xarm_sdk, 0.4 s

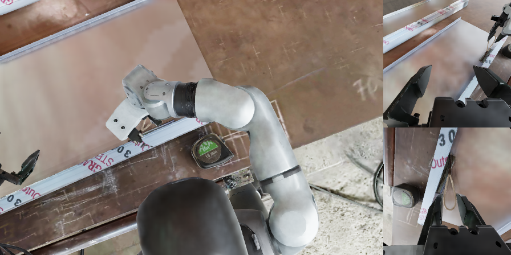R 282 22 80, -12 4 -99, 90 43 -9, 25. L 289 281 162, 58 -57 -58, -69 -72 1, 81. Camera 99 -7 956, 14 -5 -99, -32 -95 0
right.set_servo_cartesian([281.6, 21.7, 79.6, -174.8, -5.1, 115.3])
right.set_gripper_position(262)
left.set_servo_cartesian([289.1, 281.4, 162.0, 178.9, -54.4, -42.7])
left.set_gripper_position(841)

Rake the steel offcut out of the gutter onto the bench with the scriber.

right.set_servo_cartesian([289.3, 1.5, 82.4, -176.0, -4.3, 115.7])
right.set_gripper_position(0)
left.set_servo_cartesian([289.0, 281.2, 162.0, 178.7, -54.5, -42.7])
left.set_gripper_position(849)
